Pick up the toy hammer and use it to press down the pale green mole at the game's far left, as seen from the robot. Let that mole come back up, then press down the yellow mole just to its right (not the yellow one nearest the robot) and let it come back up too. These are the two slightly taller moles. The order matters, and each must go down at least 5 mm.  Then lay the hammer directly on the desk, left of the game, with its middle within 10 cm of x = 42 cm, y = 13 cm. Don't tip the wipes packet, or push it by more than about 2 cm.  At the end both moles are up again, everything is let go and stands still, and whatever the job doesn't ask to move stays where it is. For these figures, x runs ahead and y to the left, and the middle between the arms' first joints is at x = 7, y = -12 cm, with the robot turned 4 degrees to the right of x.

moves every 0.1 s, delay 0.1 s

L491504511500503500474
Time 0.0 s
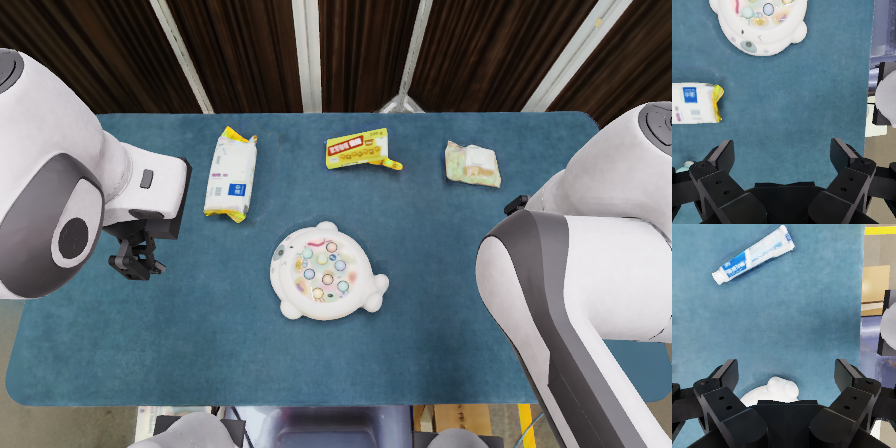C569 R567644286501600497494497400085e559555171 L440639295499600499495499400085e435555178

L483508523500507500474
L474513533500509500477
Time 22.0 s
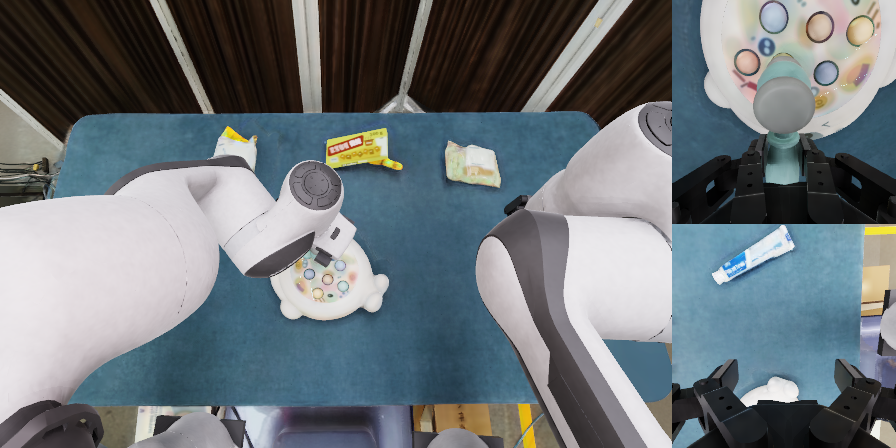C569 R567644286501600497494497400085e559555171 L482694314483598512449501414026e449552237

L503503500
L502501501
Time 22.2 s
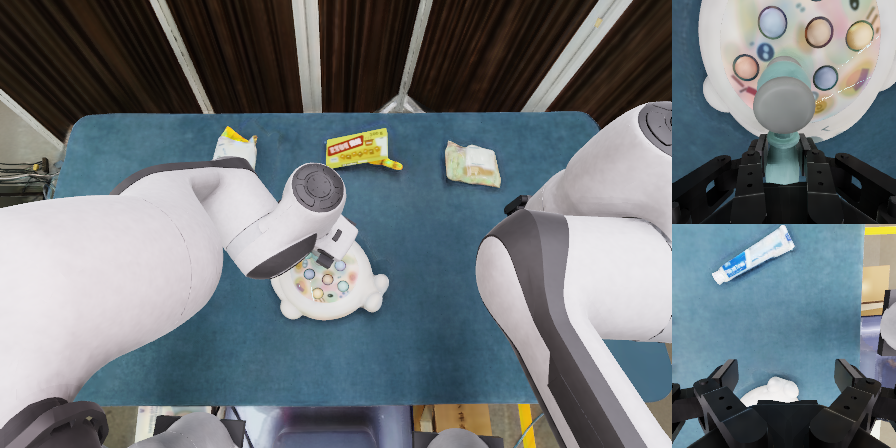C569 R567644286501600497494497400085e559555171 L483695314483598511449501414026e449552238

hold
hold
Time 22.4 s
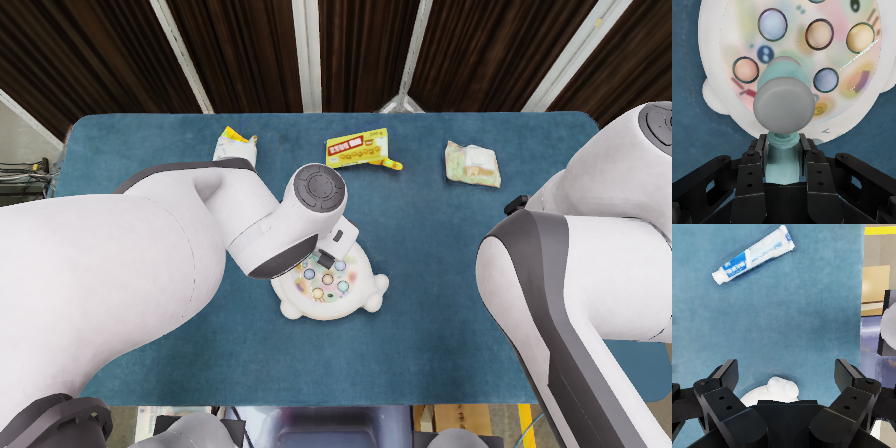C569 R567644286501600497494497400085e559555171 L483696314483598511449501414026e450552238

hold
hold
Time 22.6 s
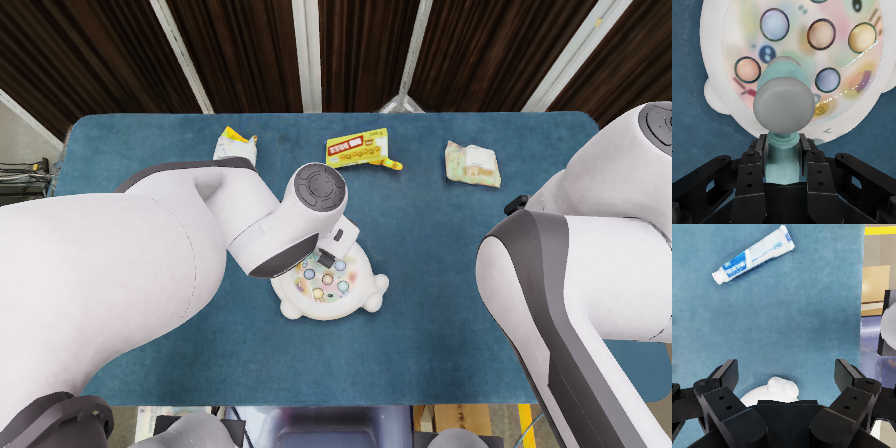C569 R567644286501600497494497400085e559555171 L483696314483598511449501414026e450553239

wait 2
L494489498
L490479497
L476474494499500499490
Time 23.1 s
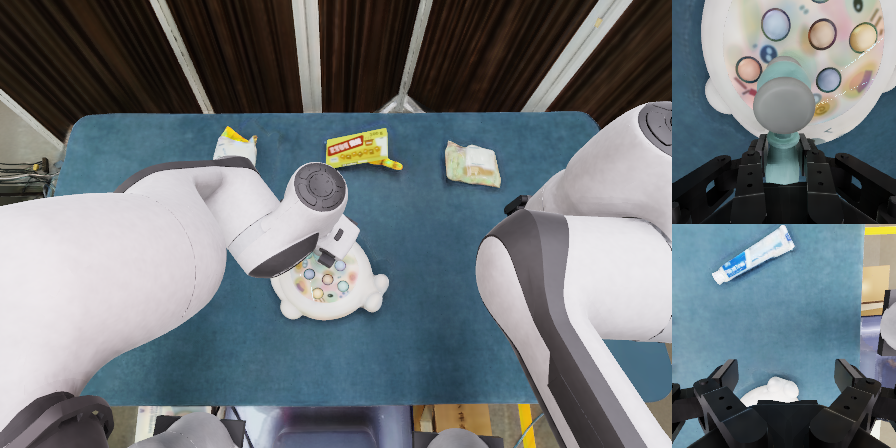C569 R567644286501600497494497400085e559555171 L484695314483598512449501414026e450552238

L463469491
L452468487498500497490
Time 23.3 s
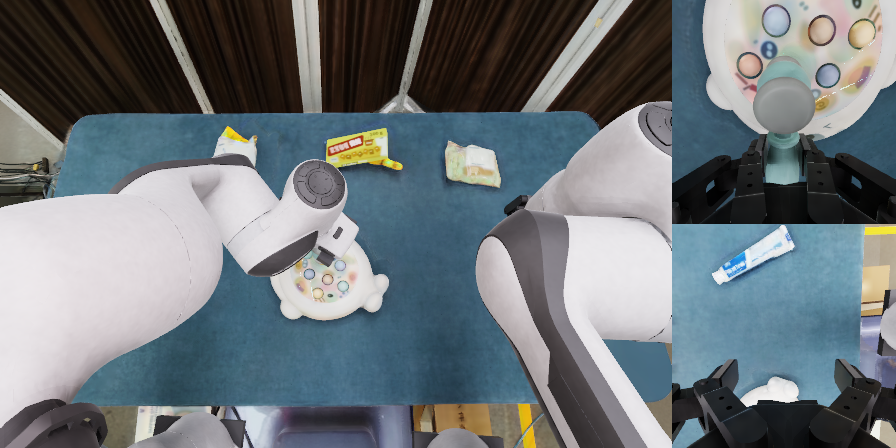C569 R567644286501600497494497400085e559555171 L482693315482598512449501414026e449552237

L444474481497500496490
L442480477497500494490
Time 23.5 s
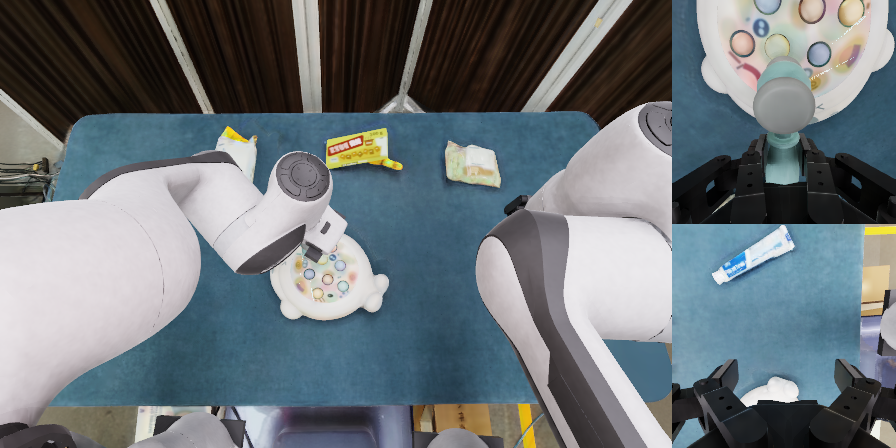C569 R567644286501600497494497400085e559555171 L476690315483598511449501414026e446551233

L443485475497500494490
L446490475497500493490
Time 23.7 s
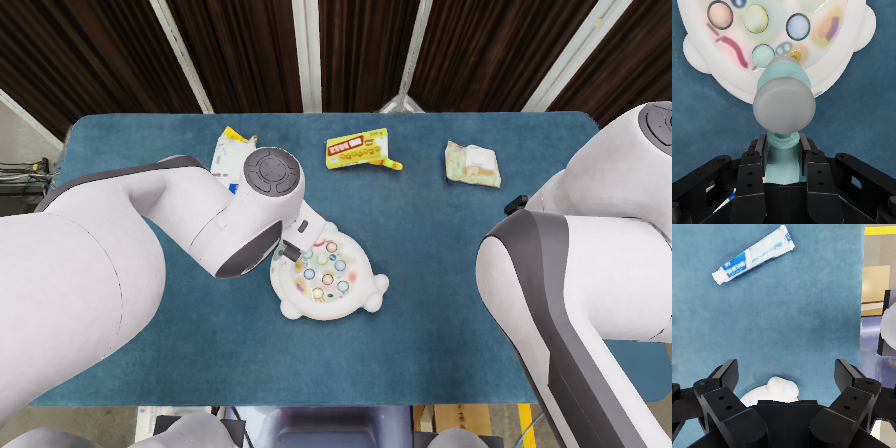C569 R567644286501600497494497400085e559555171 L468688314484598509449500414026e442549229

L450494477498500493490
L452497478498500492490
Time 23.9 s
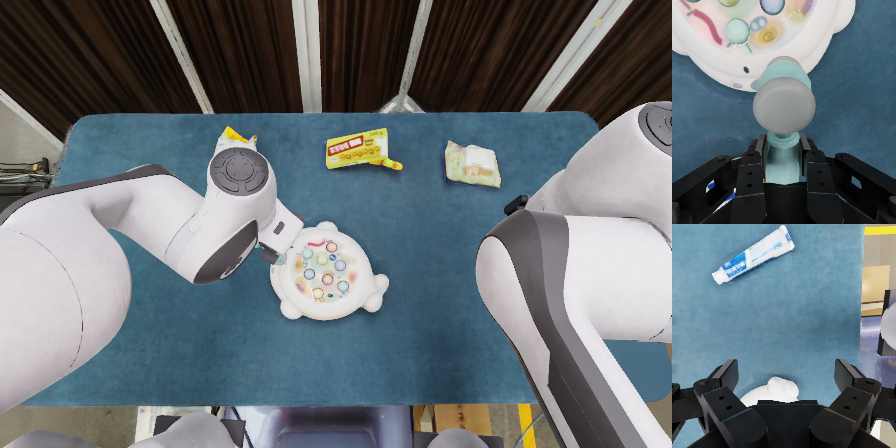C569 R567644286501600497494497400085e559555171 L459688312485599507449499414026e439548226

L453502478498500492490
L454506479498501492490
